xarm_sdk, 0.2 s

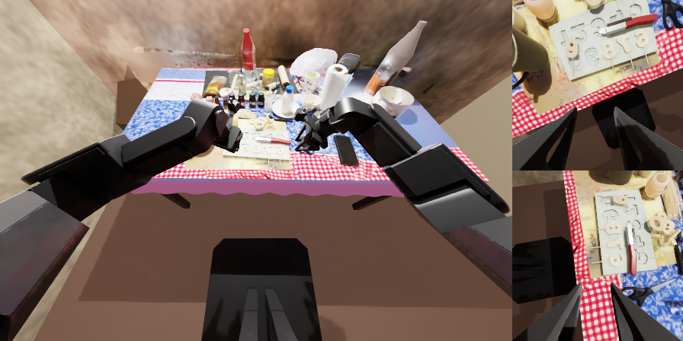R 557 -126 147, 9 54 -84, 99 -17 0, 42. L 535 116 166, 28 -13 -95, -42 -91 0, 54. Base. Camera 217 28 546, 50 0 -87, 0 -100 0
right.set_servo_cartesian([556.6, -125.6, 147.3, 179.9, -33.0, 80.2])
right.set_gripper_position(357)
left.set_servo_cartesian([535.1, 116.4, 165.7, 180.0, -17.8, -24.7])
left.set_gripper_position(461)
base.move(0.0, 0.0, 0.0)

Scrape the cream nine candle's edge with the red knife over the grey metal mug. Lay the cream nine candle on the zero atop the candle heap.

right.set_servo_cartesian([556.6, -125.5, 147.3, 179.9, -33.0, 80.3])
right.set_gripper_position(356)
left.set_servo_cartesian([535.2, 116.2, 165.6, 180.0, -17.8, -24.7])
base.move(9.9, 1.5, 0.0)
